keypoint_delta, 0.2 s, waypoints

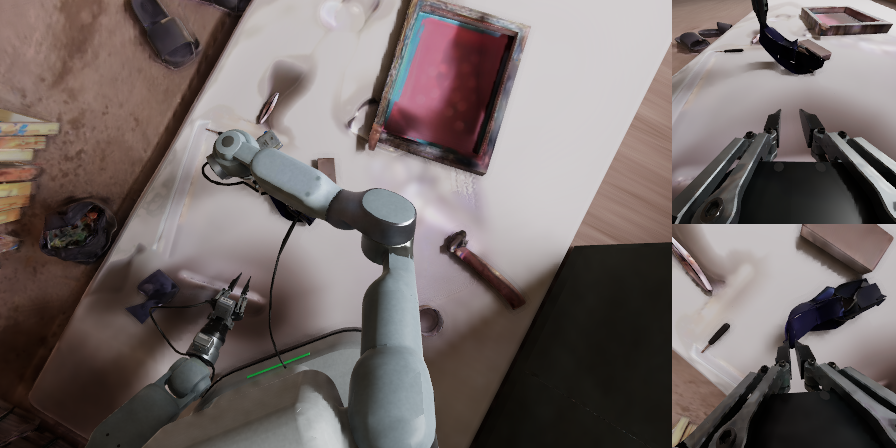R -202 1214 210, -1 100 0, 56 0 -83, 9. L -245 1244 -64, 33 53 78, 92 0 -39, 25. Camera 1321, 0 100 7, 100 0 0

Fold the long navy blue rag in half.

R510514504504500492494500507 L500500500495500502504500499
